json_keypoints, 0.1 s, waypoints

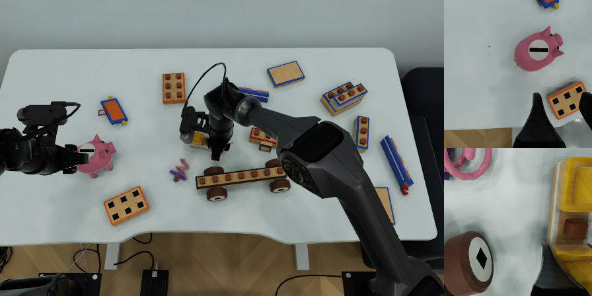R 374 3 23, 0 0 -100, 98 -17 0, 31. L 257 321 201, 34 0 -94, 0 -100 0, 44. Camera -3 6 854, 40 -1 -92, 0 -100 1
{"right": {"points": [373.8, 3.3, 142.8, 349.0, 7.7, 22.7, 399.4, -1.2, 22.9]}, "left": {"points": [216.8, 321.3, 314.1, 257.6, 289.4, 201.2, 257.4, 353.0, 201.1]}}

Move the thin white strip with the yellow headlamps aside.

{"right": {"points": [374.9, 3.3, 135.0, 365.6, 5.2, 14.9, 385.3, 1.6, 15.0]}, "left": {"points": [215.9, 321.2, 313.7, 257.6, 289.3, 201.2, 257.4, 353.1, 201.1]}}
